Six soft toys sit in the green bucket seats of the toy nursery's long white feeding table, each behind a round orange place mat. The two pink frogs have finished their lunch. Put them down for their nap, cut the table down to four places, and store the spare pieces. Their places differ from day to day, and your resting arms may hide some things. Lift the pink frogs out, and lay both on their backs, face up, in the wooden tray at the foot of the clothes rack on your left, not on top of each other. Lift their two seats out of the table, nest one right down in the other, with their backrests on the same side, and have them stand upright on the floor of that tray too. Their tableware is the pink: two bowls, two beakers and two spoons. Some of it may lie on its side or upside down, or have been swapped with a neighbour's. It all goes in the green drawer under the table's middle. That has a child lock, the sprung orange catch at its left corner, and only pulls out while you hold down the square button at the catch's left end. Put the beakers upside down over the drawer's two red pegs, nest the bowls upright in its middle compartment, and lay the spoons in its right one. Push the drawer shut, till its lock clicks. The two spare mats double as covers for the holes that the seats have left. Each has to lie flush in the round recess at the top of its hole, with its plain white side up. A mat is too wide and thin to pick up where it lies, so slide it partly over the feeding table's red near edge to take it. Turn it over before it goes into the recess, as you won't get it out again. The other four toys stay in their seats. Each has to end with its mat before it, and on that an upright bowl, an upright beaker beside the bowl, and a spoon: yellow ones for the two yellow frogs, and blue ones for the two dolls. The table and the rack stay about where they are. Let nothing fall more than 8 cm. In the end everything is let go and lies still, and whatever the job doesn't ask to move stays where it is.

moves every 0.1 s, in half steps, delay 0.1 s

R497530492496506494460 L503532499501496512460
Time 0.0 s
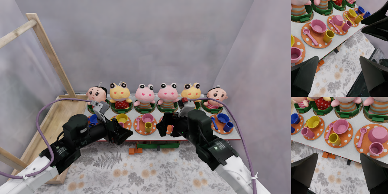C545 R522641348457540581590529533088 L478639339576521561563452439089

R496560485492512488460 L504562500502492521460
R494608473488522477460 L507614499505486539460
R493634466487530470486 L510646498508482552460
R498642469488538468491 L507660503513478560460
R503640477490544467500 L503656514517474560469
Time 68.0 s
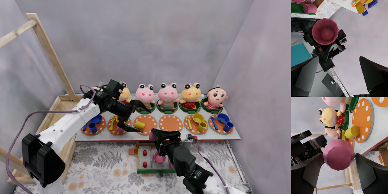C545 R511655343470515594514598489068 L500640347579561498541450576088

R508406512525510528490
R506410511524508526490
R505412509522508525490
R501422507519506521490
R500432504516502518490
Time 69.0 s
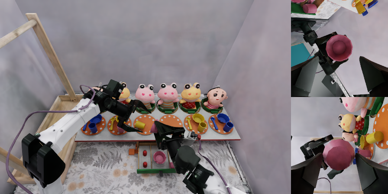C545 R513642345474500597500600500068 L500640347579561498541450576088

R498508499
R498508499
R498508499
R498508499
R498508499
R498508499
R498508499
R498508499
R500508500 L518506495
R500508500 L533510490501502503500
R500506500 L545518487
R500506500 L553524484
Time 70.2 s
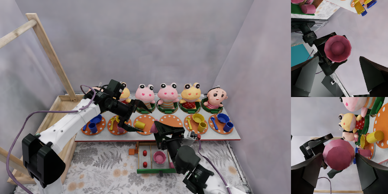C545 R512642345473500596500600500068 L501639346579561498541449576088

R500506500 L549526489
L540528494
L525526498
L513522499
L506518501
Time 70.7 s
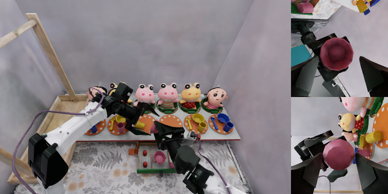C545 R512642345473500596500600500068 L509641344579561498542448575088

L504518500
L503518497
L503518497
L502516496
L503510497
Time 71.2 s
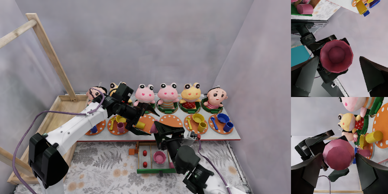C545 R512642345473500596500600500068 L509643345579562498541449575088

L502506496
hold
hold
hold
L500496500
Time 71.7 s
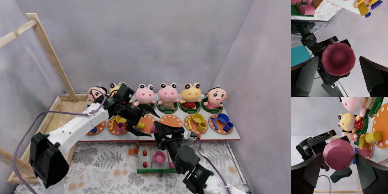C545 R512643345473501596501600499068 L509644344578562498542450576088

hold
hold
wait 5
L500496500500500500460
L500496500500500500460
L500496500500500500460
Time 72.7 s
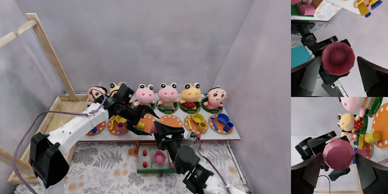C545 R512643345473501596501600499068 L509644344578562497542450576073

L500496500501500498460
L500496500501500498460
L500496500501500498460
hold
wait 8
R500498500500500500516
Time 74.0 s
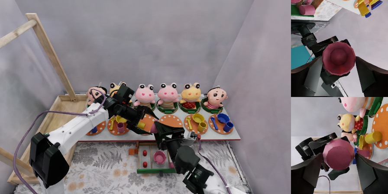C545 R512643345474501596501600499068 L509644344578562497542450576069

R500498500500500500516
R500498500500500500515
hold
L496502494
L496502494
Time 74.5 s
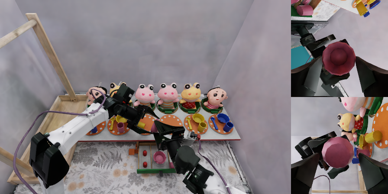C545 R512643345473501596501600499082 L510644345579562499541449575069

L496500494
L498498495
L498496495
R512500481 L497496497
R525500463 L497496497
R543500447499500493500 L497496497
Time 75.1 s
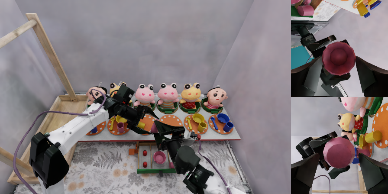C545 R513642344473500596500600500082 L510644345579562498541450576069

R558510442496500485500 L499496497
R572524466489502460500 L502504495512508507490
R578542486483500438500 L506512492524514515490
R589552506478498416500 L515526487545526526490
R591544507475490404500 L521542487561532535490
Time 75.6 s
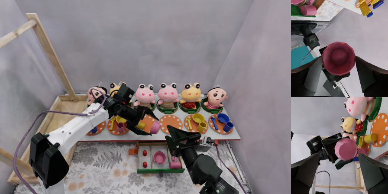C545 R527638336476501597510599502082 L509644343577564497545448573069

R589532497474482401500 L522562490568536543490
R584532489472476400500 L518582499569534548490
R578536486470472399500 L512590507566530549490
R577538488469470401500 L511588516564528548490
R581532490471470402500 L512588516571530548490
